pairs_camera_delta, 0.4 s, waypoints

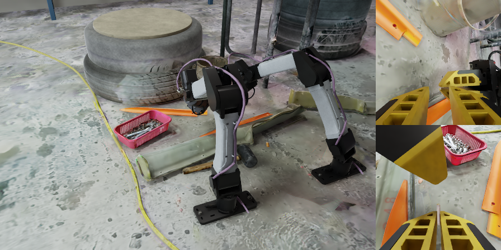R 124 -79 1328, -80 59 0, -37 -50 78, 3. L 81 -90 1297, 37 5 93, 60 -77 -20, 24. Camera 788, 0 -83 -56

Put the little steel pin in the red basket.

R: rotation rx=+0.1 ry=+0.1 rz=+0.0 grip=-3 | L: position x=+8 y=+4 z=+7 grip=-9
